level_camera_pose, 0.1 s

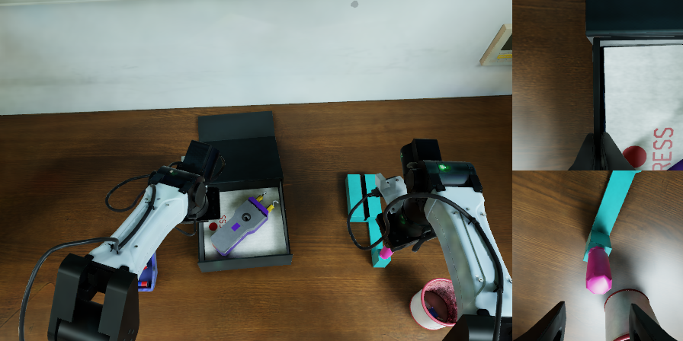R 261 786 268, 1 100 -1, 95 -1 32, 40. L -139 867 360, -2 97 22, 100 1 8, 3. Camera 941, -1 88 47, 100 1 0
R565697317501600499595499532040 L465717340498597522600501508003

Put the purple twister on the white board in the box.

L466717340498598522600501508030
